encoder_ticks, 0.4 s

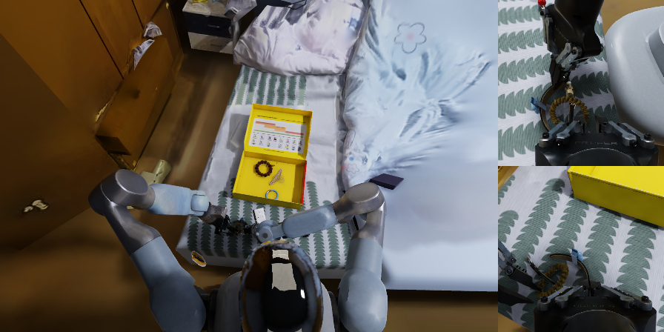R joints 18 70 -88 111 131 7 56, 361 78 31, 34 28 -90, 31 -93 -18, 3. L joints -54 -54 132 -106 -54 -5 25, 322 146 48, -15 -41 -90, -96 26 4, 17. Camera -14 37 1267, 50 3 -87, 2 -100 -2
2253,2846,1045,3313,3538,2126,2680,3,1438,1437,3549,838,1435,1995,2329,17

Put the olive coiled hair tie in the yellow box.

2253,2846,1045,3313,3538,2126,2680,0,1459,1427,3541,849,1434,1996,2319,0
